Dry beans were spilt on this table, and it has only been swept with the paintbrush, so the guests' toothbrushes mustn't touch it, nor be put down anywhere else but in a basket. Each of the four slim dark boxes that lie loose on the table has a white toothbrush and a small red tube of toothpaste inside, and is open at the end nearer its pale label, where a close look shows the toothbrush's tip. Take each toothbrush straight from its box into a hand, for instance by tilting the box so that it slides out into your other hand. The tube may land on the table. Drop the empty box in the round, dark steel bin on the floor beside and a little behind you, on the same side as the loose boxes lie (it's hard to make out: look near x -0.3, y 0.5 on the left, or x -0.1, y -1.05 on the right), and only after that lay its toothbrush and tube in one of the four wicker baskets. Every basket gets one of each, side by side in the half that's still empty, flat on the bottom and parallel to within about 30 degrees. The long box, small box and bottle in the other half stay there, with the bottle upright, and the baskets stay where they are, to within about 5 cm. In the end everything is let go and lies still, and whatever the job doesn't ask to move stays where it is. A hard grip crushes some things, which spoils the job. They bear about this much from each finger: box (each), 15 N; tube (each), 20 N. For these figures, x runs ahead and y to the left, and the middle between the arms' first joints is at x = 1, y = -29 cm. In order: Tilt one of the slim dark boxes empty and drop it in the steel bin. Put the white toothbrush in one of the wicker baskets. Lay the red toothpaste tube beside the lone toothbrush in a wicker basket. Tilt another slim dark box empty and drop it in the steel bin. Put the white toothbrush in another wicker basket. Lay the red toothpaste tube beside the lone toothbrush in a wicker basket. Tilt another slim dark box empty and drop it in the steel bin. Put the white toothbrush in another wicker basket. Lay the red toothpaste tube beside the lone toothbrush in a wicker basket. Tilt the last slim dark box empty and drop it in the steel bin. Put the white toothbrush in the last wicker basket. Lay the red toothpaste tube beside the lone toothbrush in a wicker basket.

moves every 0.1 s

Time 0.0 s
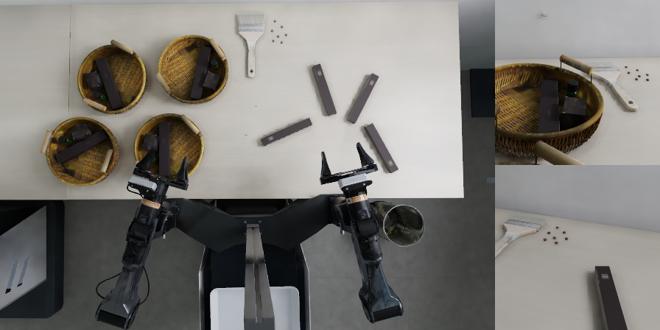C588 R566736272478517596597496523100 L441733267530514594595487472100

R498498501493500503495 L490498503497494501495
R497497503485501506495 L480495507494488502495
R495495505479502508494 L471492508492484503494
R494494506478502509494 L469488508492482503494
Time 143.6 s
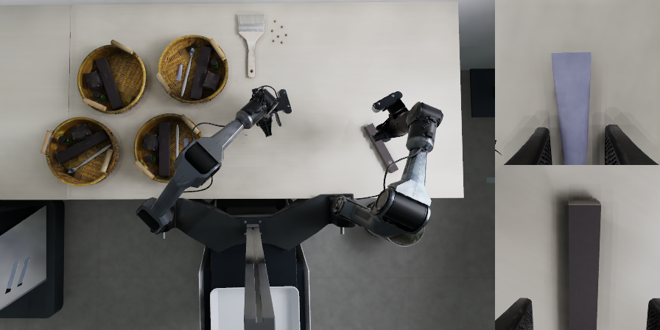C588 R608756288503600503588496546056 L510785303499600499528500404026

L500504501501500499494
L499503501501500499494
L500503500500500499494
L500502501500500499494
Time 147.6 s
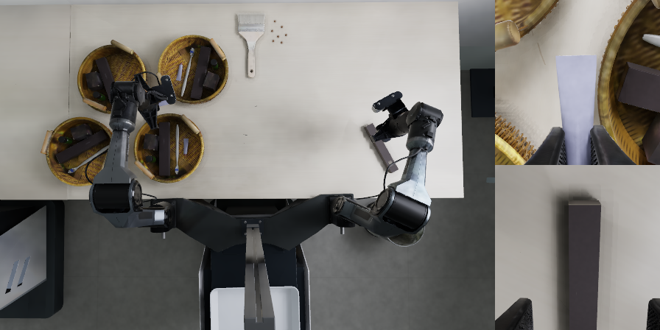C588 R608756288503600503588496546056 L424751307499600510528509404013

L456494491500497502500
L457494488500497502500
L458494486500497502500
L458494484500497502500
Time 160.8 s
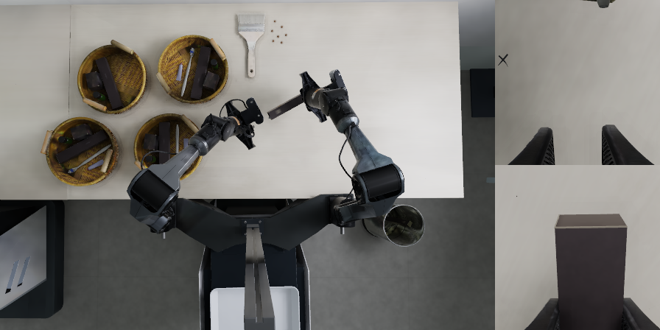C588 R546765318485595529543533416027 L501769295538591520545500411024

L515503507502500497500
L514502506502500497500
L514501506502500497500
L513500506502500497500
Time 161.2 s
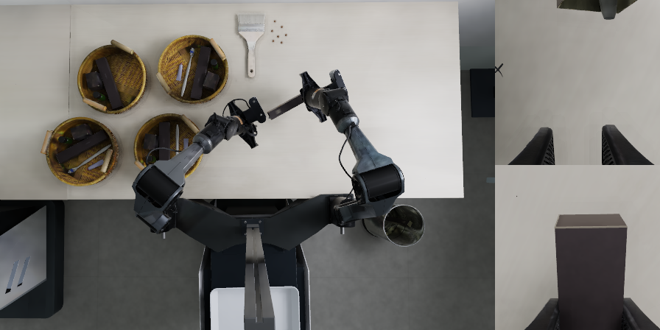C588 R546765318485595529543533416027 L503772296538590520546500411024

L513500505502500498500
L513500505502500498500
L511498505502500498500
L509496504502500498500
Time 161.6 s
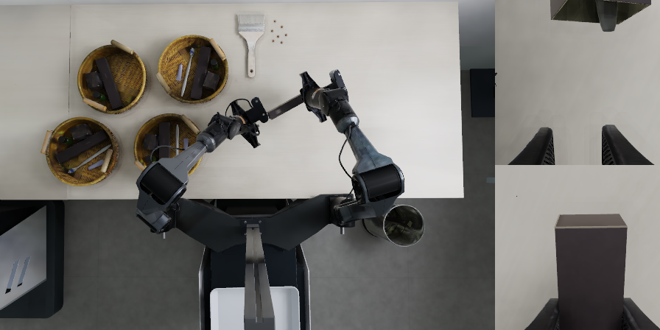C588 R546765318485595529543533416027 L504774296538591519546500411024

L508494504502500498500
L507494504502500498500
L507494504503500498500
L507494503502500498500
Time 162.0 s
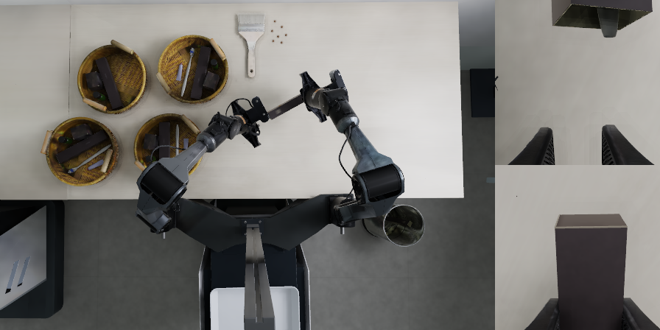C588 R546765318485595529543533416027 L505774297538590520546500411024

L506495503
L504496502
L502498500
hold
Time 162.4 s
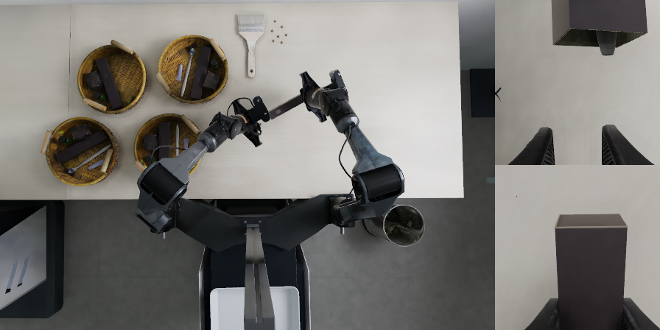C588 R546765318485595529543533416027 L506773297539590521546501411024

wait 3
R501498502501501499500 L501506501500500500495
R502494503501503498500 L503512502500500500495
R502492504502502497500 L504517502500500500494
R502489504503501496500 L504519502500501500494
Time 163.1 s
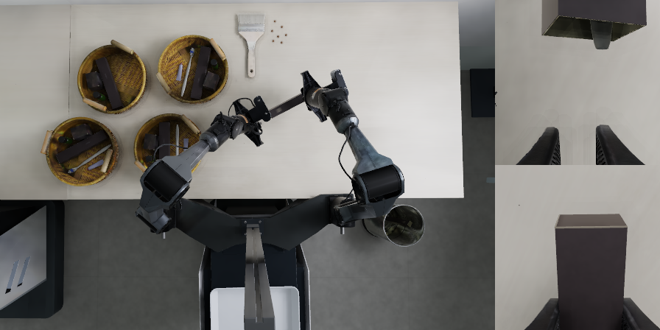C588 R547764318488594531541533415027 L507776298540589521547500412017

R502486503503500494500 L504519502500501500494
R503485502503500493500 L504519502500501500494
R504482501504500491500 L503513501501501500495
R504480501505500490500 L502507500501501500495
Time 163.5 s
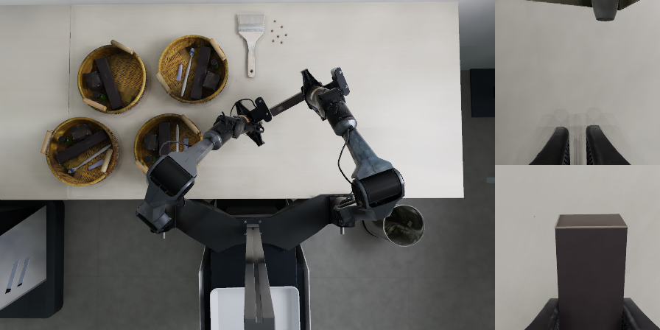C588 R548760319495593535544534417027 L509781299540589522547500412008

R504475501506500488500 L500503500501501500495
R505472502506501487500 L499503499500501501495
R504468500507501485500 L498503498
R502466499508501483500 L498503498
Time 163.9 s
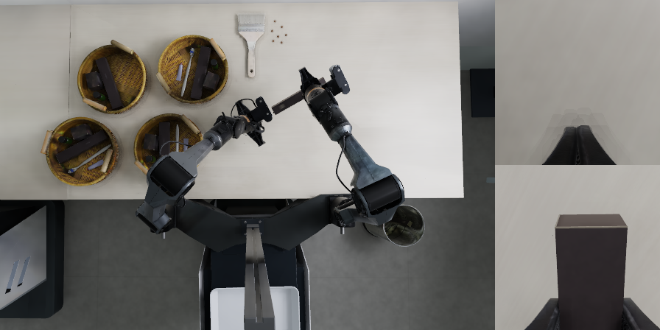C588 R549751320508590543550534420027 L509781299541589522547501412000

R498466496508501482500 L498503498
R494467495508502482500 L498503498
R492468493508502482500 L499502498
R490469492508502482500 L499502498
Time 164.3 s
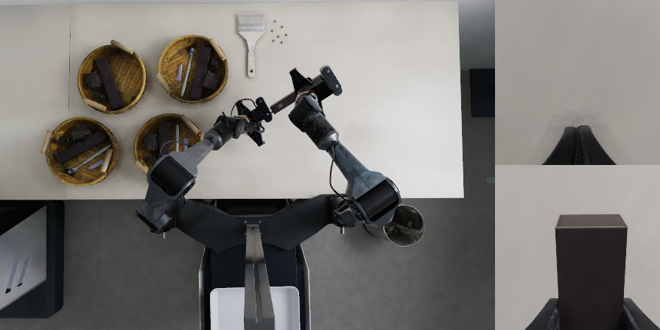C588 R545741319523582552556532424027 L509781299540589522546501411000

R495479494506502487500 L499502498
R500489497503502493500 L499501499
R503498499500502496500
R503500500499502497500
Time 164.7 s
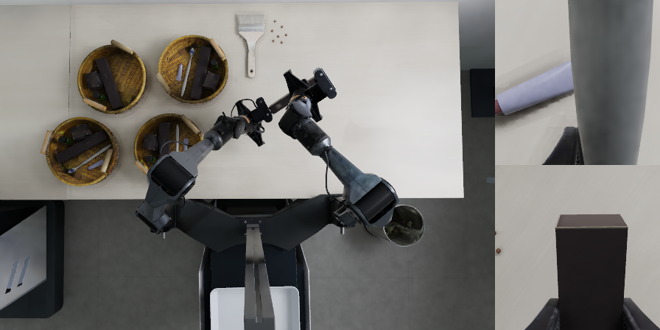C588 R544736318528578555558532425027 L509781299540589522546501411000

R508510503496502503500
R513520506493501509500
R515529508491500514500
R513534508490499517500
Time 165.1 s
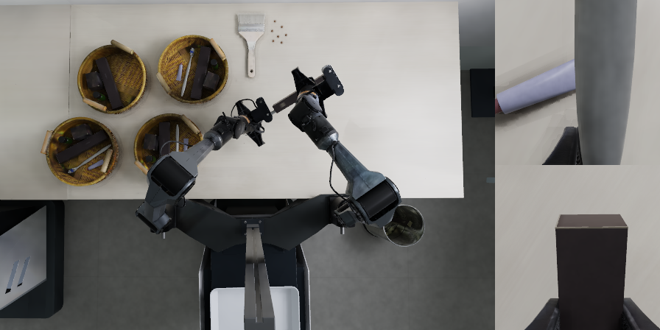C588 R548742319523584549554531422027 L509781299540589522546501411000

R509534507491499518500
R506531506491498517500
R502524504494498513500
R501522503494498511500
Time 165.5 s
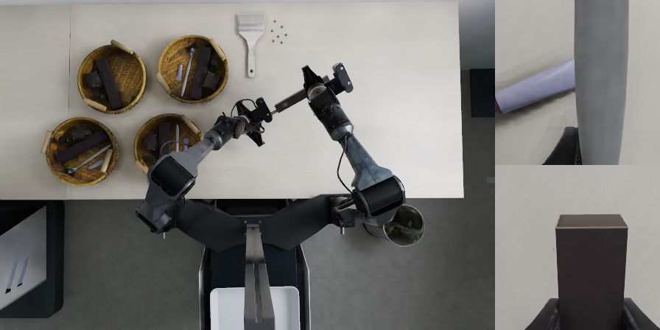C588 R551750321508590542549533419027 L509781299540589522546501411000

R500521502495499510500
R501521502495499509500
R500519502495499508500
R500515502496499506500
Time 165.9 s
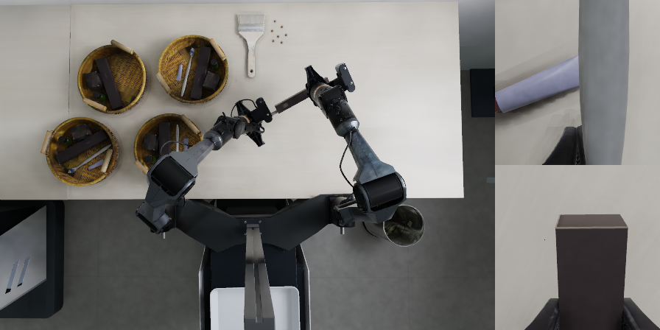C588 R552755321500593537546533418027 L509781299540589522546501411000

R500513502497500506500
R501512502498500505500
R502512503498500505500
R503512503497500505500
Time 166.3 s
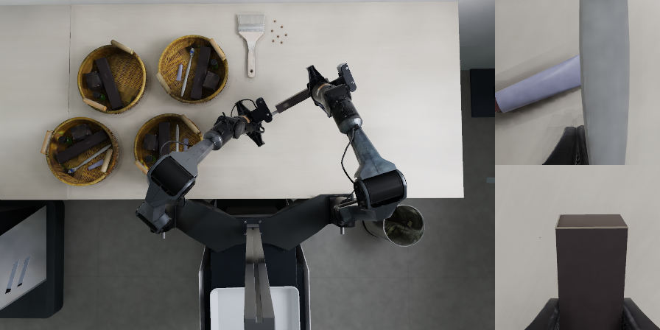C588 R553758321495594535545533417027 L509781299540589522546501411000

R502509503498500504500
R501507502
R499504502
R499504501
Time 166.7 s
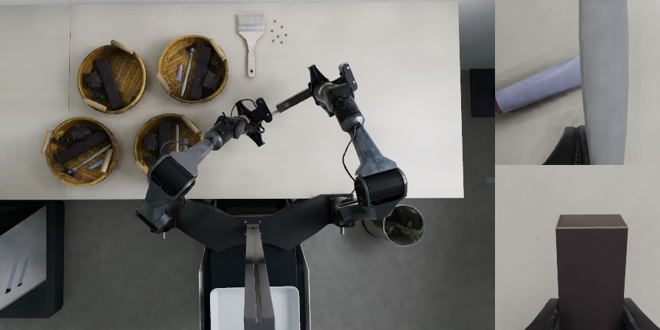C588 R553759322493594534544533417027 L509781299540589522546501411000

R499504501
R499504501
R500503501
R500502500
hold
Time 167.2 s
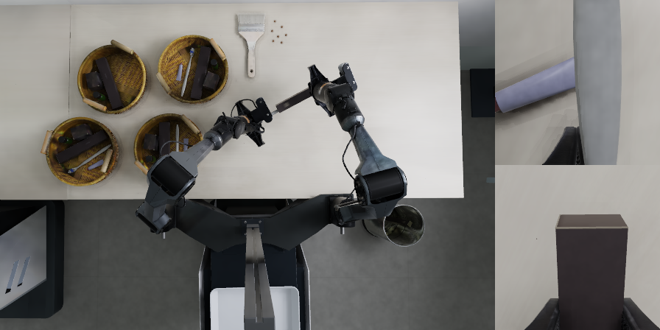C588 R553760322493594534544534417027 L509781299540589522546501411000

hold
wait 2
L500500500500500500540
L500500500500500500540
L500500500500500500540
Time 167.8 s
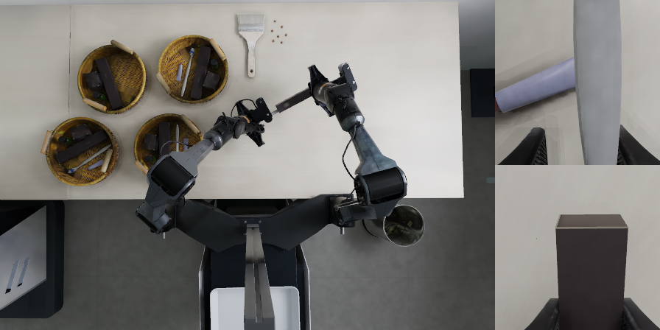C588 R553760322493594534544534417027 L509781299540589522546501411038

L500500500500500500522
L500500499500500500509
hold
hold
